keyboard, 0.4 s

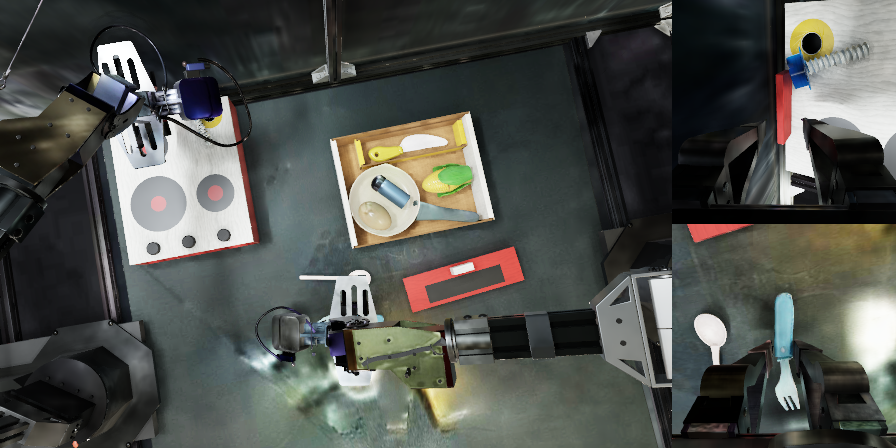R 32 735 -100, 1 100 0, 2 0 -100, 15. L -261 644 218, -5 93 35, 17 36 -92, 28. Camera 767, 0 100 7, 100 0 0

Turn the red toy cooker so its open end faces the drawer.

R> x15 L> a10 f1 w3 i1 j1
